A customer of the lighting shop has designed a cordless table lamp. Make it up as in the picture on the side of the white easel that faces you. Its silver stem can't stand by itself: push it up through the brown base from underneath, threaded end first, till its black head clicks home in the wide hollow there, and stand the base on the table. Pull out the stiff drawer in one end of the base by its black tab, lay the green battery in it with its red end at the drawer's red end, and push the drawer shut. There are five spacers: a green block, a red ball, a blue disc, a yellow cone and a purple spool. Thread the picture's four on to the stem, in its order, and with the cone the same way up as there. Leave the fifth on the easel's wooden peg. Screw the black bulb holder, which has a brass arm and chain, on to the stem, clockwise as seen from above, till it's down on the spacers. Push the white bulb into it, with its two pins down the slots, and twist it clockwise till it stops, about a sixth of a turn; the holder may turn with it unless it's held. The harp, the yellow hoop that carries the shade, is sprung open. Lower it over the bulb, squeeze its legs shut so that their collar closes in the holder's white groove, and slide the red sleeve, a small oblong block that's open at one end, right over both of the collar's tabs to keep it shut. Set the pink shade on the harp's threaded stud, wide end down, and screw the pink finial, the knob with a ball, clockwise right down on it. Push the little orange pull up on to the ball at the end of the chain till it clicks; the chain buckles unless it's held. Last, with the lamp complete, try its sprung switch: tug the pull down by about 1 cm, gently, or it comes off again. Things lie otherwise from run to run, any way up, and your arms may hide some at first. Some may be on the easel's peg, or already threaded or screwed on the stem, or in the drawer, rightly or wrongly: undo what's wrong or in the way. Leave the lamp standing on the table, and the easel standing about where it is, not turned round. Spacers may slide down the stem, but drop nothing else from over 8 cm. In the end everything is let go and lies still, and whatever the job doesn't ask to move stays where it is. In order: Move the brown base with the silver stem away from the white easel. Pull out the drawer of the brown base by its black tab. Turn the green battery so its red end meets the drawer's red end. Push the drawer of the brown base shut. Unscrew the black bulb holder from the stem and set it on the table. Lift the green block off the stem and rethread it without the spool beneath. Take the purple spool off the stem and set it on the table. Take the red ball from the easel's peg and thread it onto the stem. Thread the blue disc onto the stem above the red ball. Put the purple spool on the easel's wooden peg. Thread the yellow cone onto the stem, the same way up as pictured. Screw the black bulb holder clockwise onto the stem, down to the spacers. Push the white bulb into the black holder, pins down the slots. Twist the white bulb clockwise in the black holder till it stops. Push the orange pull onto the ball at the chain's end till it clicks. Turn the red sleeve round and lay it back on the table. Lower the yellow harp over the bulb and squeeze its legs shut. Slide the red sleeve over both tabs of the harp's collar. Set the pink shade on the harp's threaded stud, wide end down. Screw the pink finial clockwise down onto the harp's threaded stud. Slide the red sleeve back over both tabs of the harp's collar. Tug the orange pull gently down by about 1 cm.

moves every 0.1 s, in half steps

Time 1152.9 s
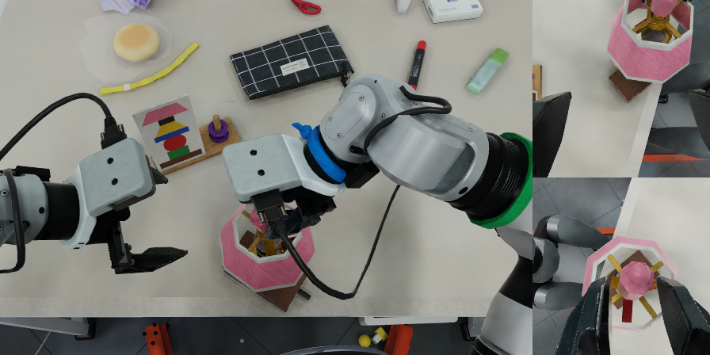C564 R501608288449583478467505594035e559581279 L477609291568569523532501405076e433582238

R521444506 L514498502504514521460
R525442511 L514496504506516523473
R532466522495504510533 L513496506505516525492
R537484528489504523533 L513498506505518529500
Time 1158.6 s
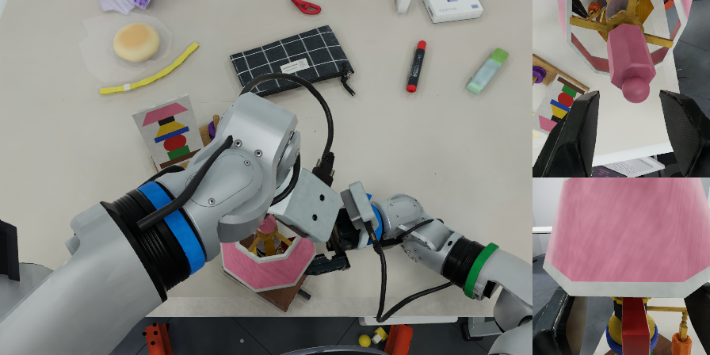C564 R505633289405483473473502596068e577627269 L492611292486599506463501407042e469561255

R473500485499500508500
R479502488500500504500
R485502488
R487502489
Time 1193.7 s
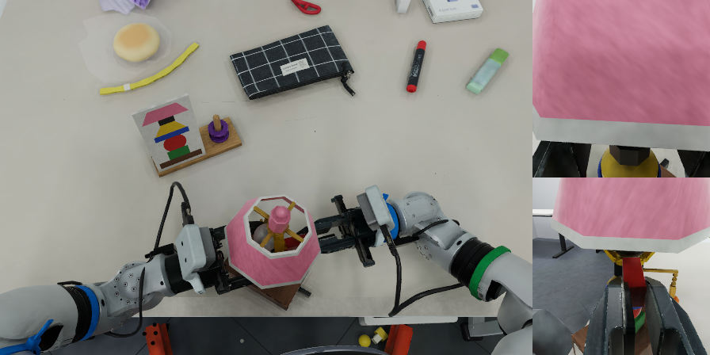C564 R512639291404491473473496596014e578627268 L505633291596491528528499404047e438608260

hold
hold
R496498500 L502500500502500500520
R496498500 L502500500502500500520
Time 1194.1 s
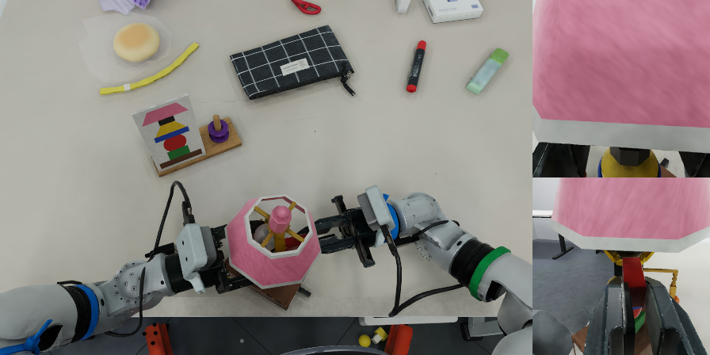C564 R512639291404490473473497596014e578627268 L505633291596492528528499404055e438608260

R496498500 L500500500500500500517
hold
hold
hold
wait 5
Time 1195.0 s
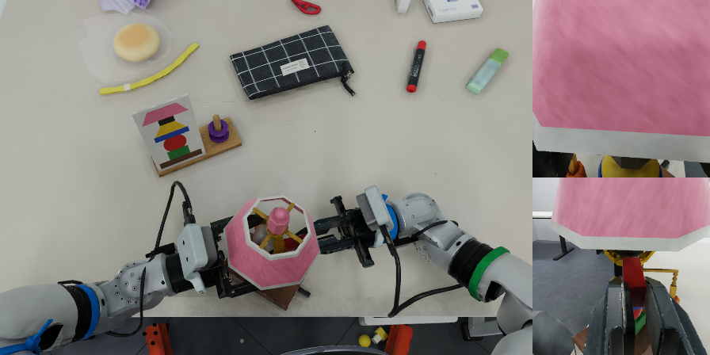C564 R512639291404490473473497596014e578627268 L505633291596492528528499404065e438608260

R500500500500500500521 L500500500500500500505
R500500500500500500521 L500500500502500500505
R500498500500500500517 L477502493
R504496504 L457502487
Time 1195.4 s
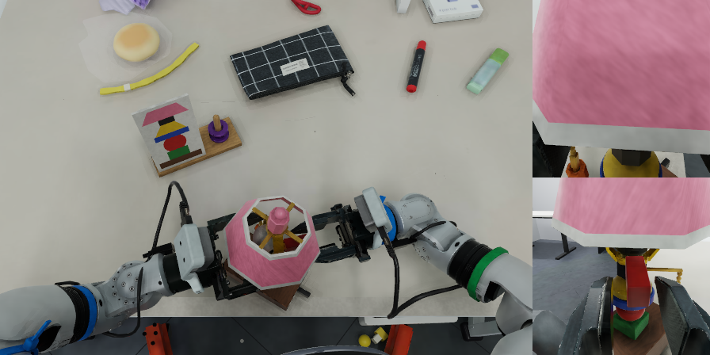C564 R511640291404490472472498596033e578627268 L503632291596491528528500404069e437607259

R504496504 L459504487
R511498507 L465506490
R515498510 L467508490
R519498512 L465508492
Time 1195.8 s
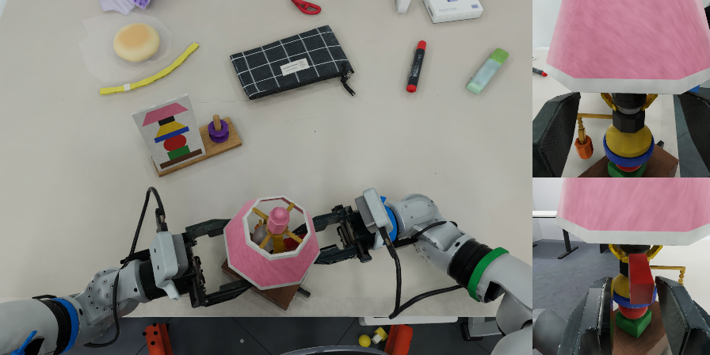C564 R512640290405491471471499596033e578627268 L497633289596491527528501404069e435607255

R521496514502506502500 L471506493
R519496514502506502500 L479506494
R519496514 L486506496
R521496514 L492506497
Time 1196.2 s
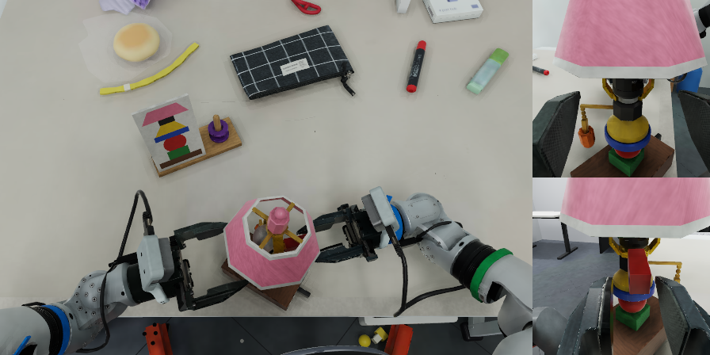C564 R514640291405490471471499596033e579627268 L494633288596491527527501404069e434607254

R523496515 L496506500
R525496515 L496506500
R519496514 L498506500
R513494511 L498506498
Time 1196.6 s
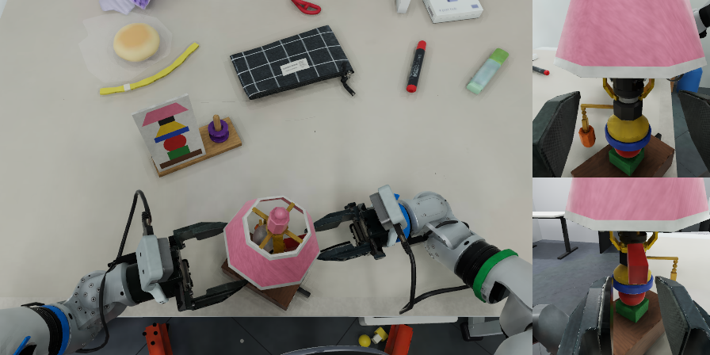C564 R517640292405490472471499596033e579627267 L494633288596491527527501404069e434607254

R509494511 L498506498
R507494509 L498506498
R507494509 L498506498
R507494509 L498506498
R507494509 L498506498
R505496509 L498506498
R505496509 L498506498
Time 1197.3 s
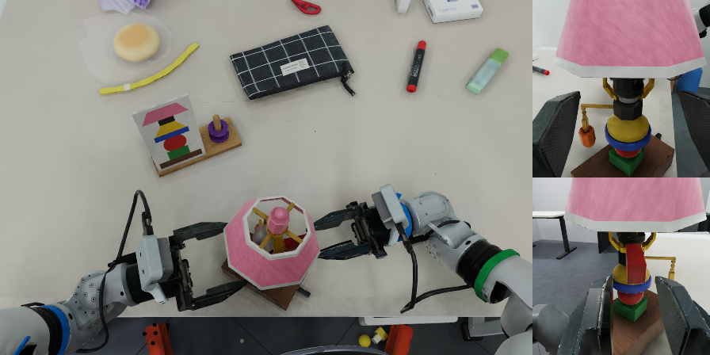C564 R517640292404490472472498596033e579627267 L494633288596491527527501404069e434607254

R505496507 L498506498
R503496506 L498506498
R503496506 L498506498
R503496506 L498506498
R503496506 L498506498
R503496506 L498506498
R503496506 L498506498
R503496506 L498506498
R503498506 L498506498
R504498504 L498504498
R502498502
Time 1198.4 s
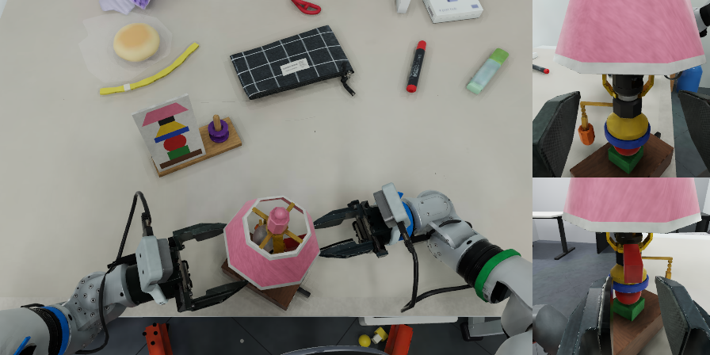C564 R518640292404490473473498596033e579627267 L493633288596491528528500404069e434607254

hold
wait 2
R519498506 L498524520501510510460
R539498510 L494546540504518519460
R535498512 L493540542504512517472
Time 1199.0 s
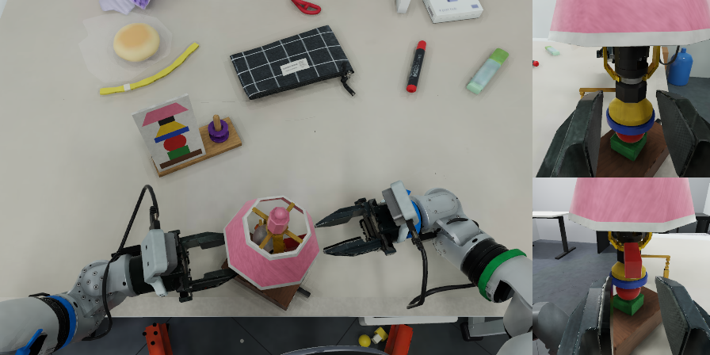C564 R520640293404490473473498596033e580626267 L494637289598496521521501402037e435608256

R533500512 L487534541502510514492
R531500509 L488536535500514516500
R535500512 L490540539498514516500
R525500509 L491524531501508510500
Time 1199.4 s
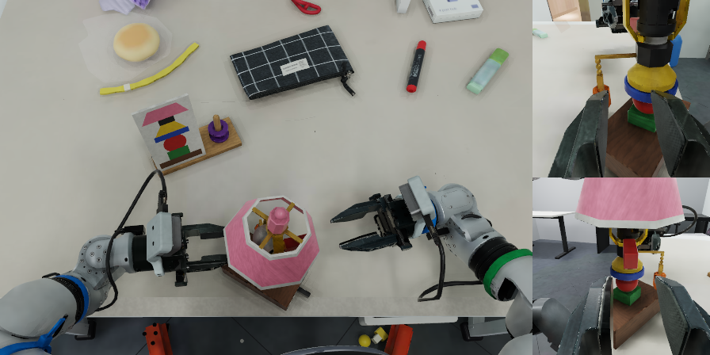C564 R526639295404490473473497596033e580626267 L492645295599506511511502401029e439613261

R513502506 L495516528501506508500
R506502503 L499512526499506508500
R504502502 L503514526499508508500e513522507
L501510524499506506500e510524503
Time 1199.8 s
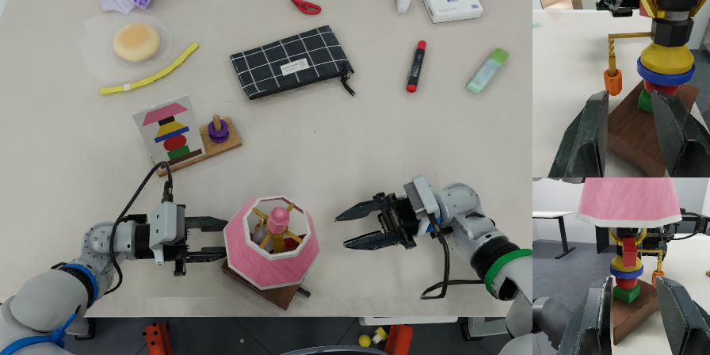C564 R527639295404490473473497596033e580626267 L491649298599511507507501400029e441616263

L504506523502506504500
L506502521502506504500
L504504519500506504500
L502504520500504504500
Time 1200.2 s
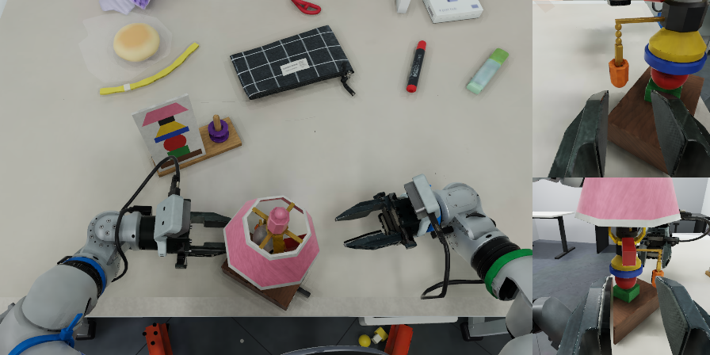C564 R527639295404490473473497596033e580626267 L492651299599515502501500400029e443619263

L502500518
L500496514
L499494510e498508496
L501494508e498506496
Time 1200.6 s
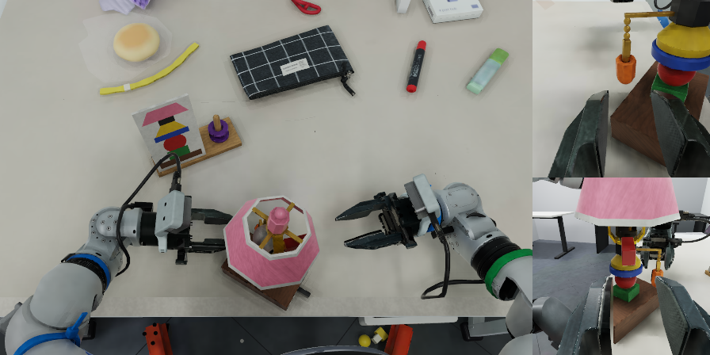C564 R527639295404490473473498596033e580626267 L492652300599515501501499400029e444620264

L501492506
L501490508
L501492506
L501490508
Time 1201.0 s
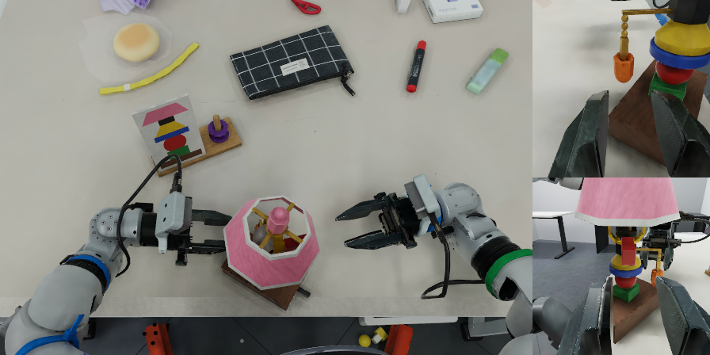C564 R527639295404490473473498596033e580626267 L492652300599516501501500400029e444621264

L501490508
L501492508
L501490508
L501490508
L503492506
L501492506
L501492506
L501492506
L501492506
L501492506
L501492506
L501492506
L501492506
L501492506
L501494506
L502496504
hold
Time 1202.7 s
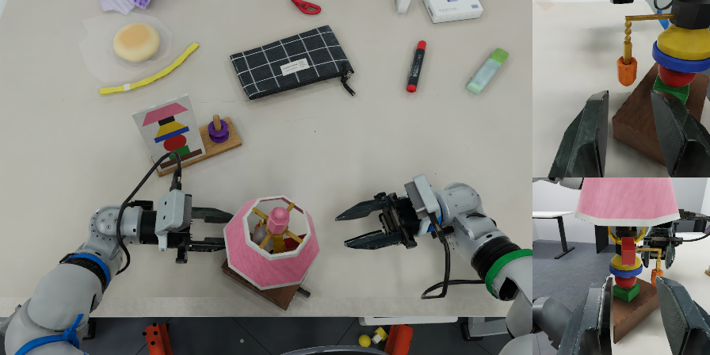C564 R527639295404490473473498596033e580626267 L492652301599515501501501400029e444620264

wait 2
L516502500
L530504501
L536506500
L532510498
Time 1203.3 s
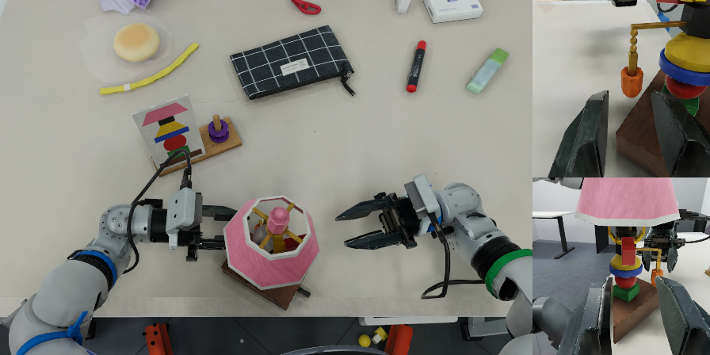C564 R527639295404490473473498596033e580626267 L496652302599515502501501400029e445620265

L525510497
L516508498
L514506498
L516504498
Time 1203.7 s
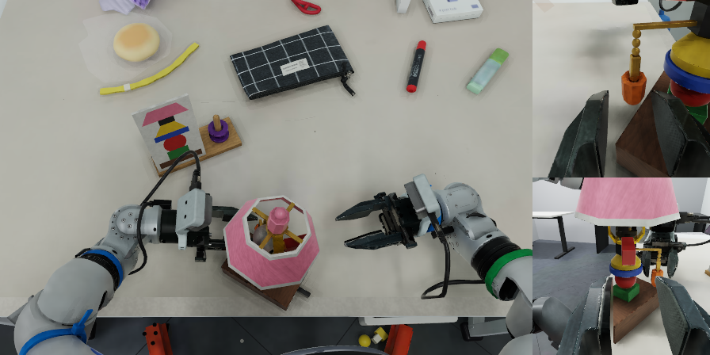C564 R527639295404490473473498596033e580626267 L499653302599515502502501400029e446621265

L519504496
L521506496
L516506498
L510504497
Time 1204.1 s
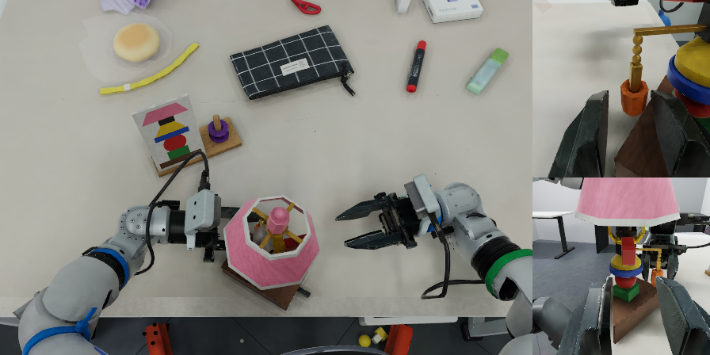C564 R527639295404490473473498596033e580626267 L502653302599515502501501400029e447621266

L504502498
L502502496500502502471
L500502498500502502471
L500504498498500500484
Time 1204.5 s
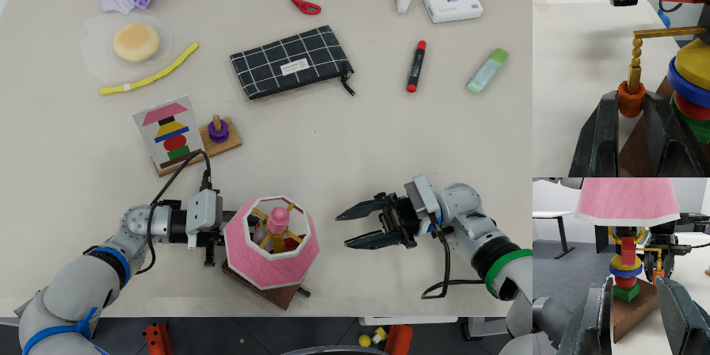C564 R527639295404490473473498596033e580626267 L502653302599516501501501400016e447621266

L500504498498500500485
L502502498498500500485
L502502498498500500485
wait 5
L500506500
L500512498
L500516498
L498516498
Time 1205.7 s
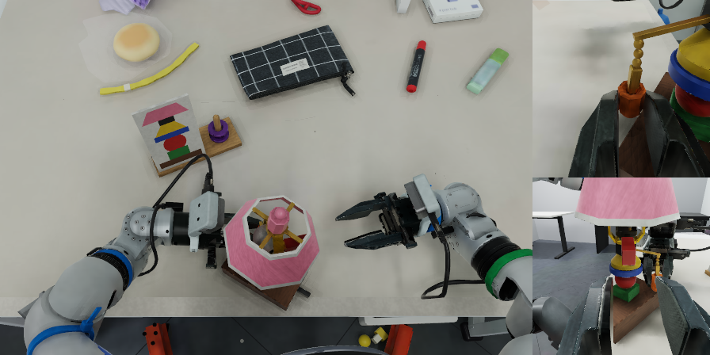C564 R527639295404490473473498596034e580626267 L502655301599516501501500400016e448622266

L498510500
L498506502
hold
hold
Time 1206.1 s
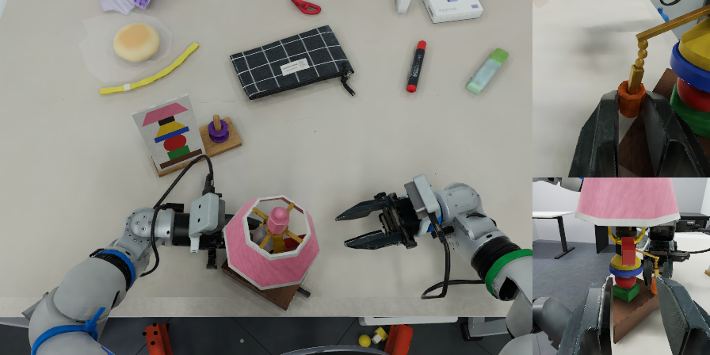C564 R527639295404490473473498596034e580626267 L502656301599516501501501400016e449623266

hold
hold
hold
hold
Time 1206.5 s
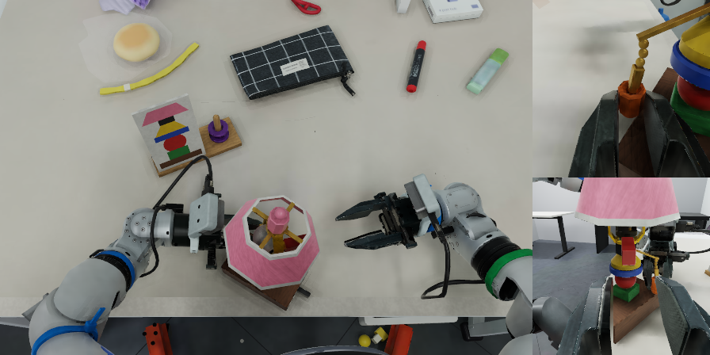C564 R527639295404490473473498596034e580626267 L502656301599516501501501400016e449623266

hold
L500494500
L500488500
L500484500
L498484502
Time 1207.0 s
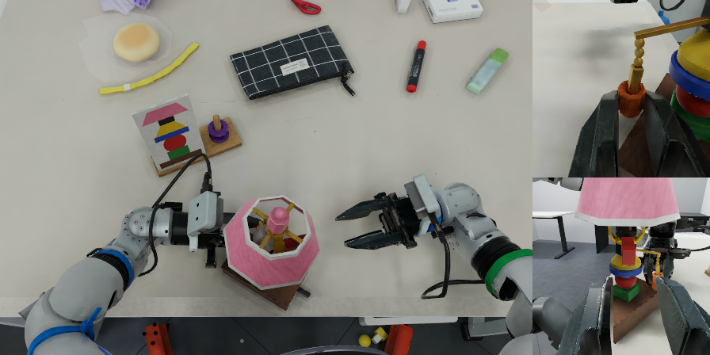C564 R527639295404490473473498596034e580626267 L502654302599515501501501400016e448622266

L498490500
L498496498
L498500498502502502514
L498500500502500502514
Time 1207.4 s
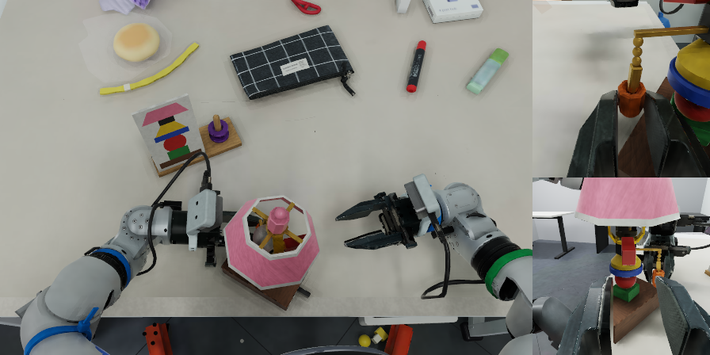C564 R527639295404490473473498596034e580626267 L502653302599515501501500400022e448621266

L498500500502500502511
hold
hold
hold
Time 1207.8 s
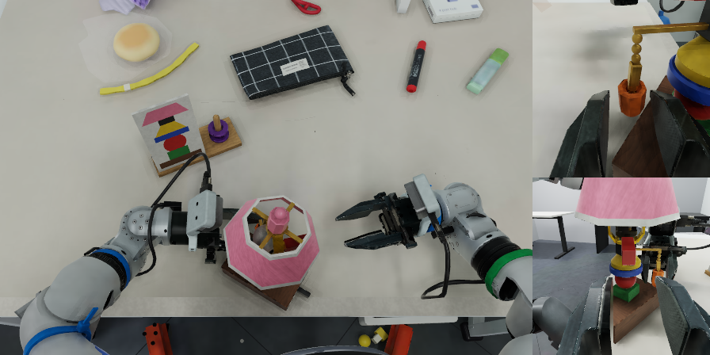C564 R527639295404490473473498596034e580626267 L502653301599515502502500400028e447621266

hold
L480494500
L464492500
L458490501
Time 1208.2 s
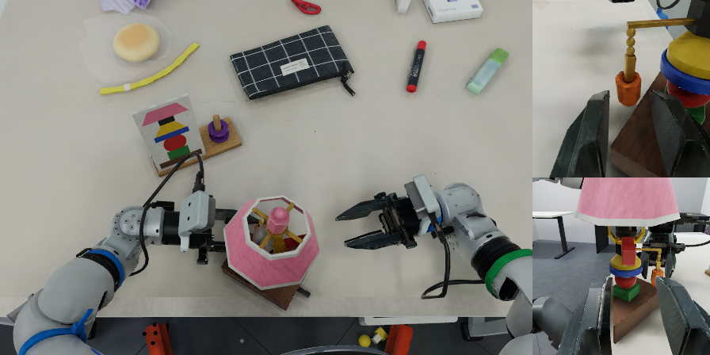C564 R527639295404490473473498596034e580626267 L498653301599516501501501400028e446620265

L473492505
L477492504
L477494504
L478494502
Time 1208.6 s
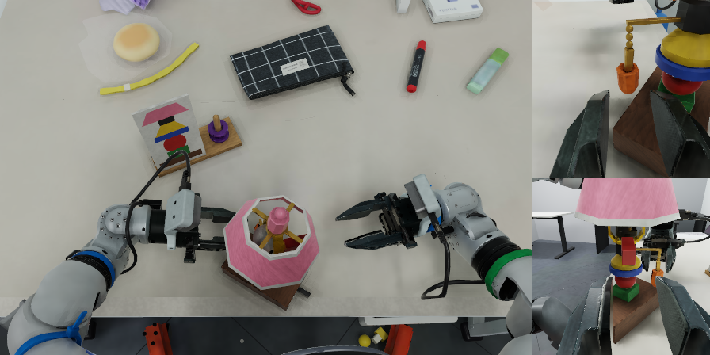C564 R527639295404490473473498596034e580626267 L494652301599516501500501400028e445620264

L479494504
L480496502
L479496504
L479496504
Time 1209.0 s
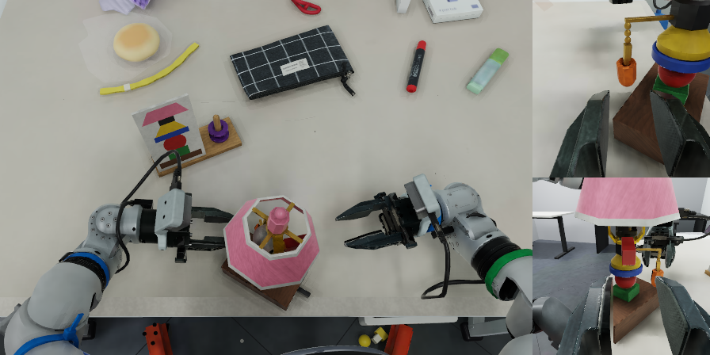C564 R527639295404490473473498596034e580626267 L491651301599516501500501400028e444620264

L483496504
L490498503e495510491
L496500502e495510491
hold
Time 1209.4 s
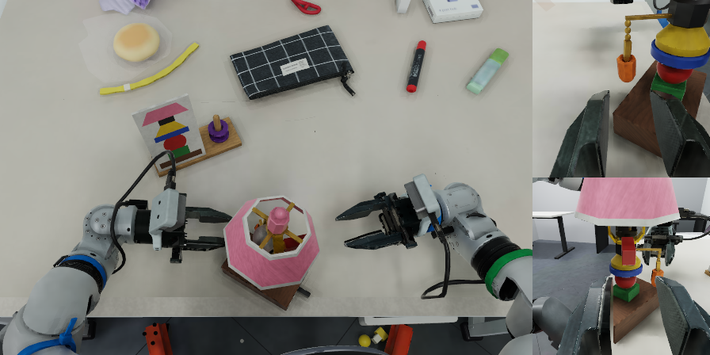C564 R527639295404490473473498596034e580626267 L490651301599515501501501400028e444621263

hold
hold
hold
hold
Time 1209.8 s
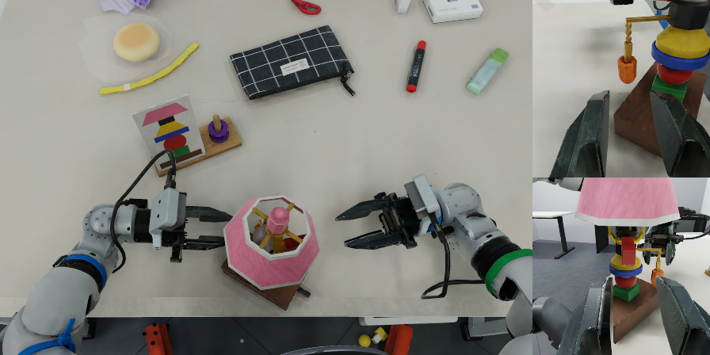C564 R527639295404490473473498596034e580626267 L490651301599515501501501400028e444621263

hold
hold
hold
hold
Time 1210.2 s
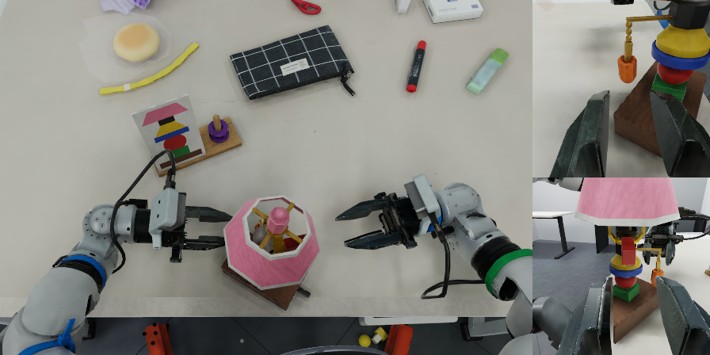C564 R527639295404490473473498596034e580626267 L490651301599515501501501400028e444621263

hold
hold
hold
hold
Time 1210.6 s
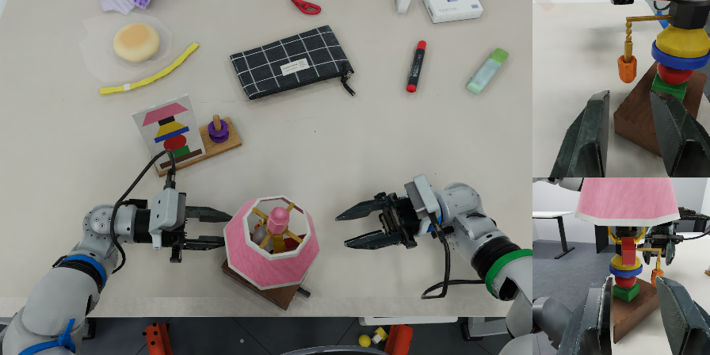C564 R527639295404490473473498596034e580626267 L490651301599515501501501400028e444621263

hold
hold
hold
hold
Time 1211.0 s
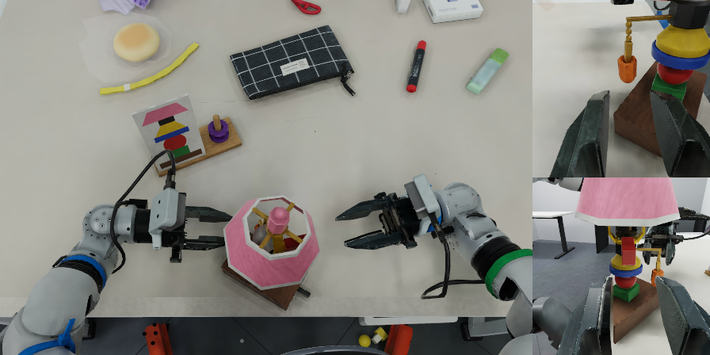C564 R527639295404490473473498596034e580626267 L490651301599515501501501400028e444621263

done
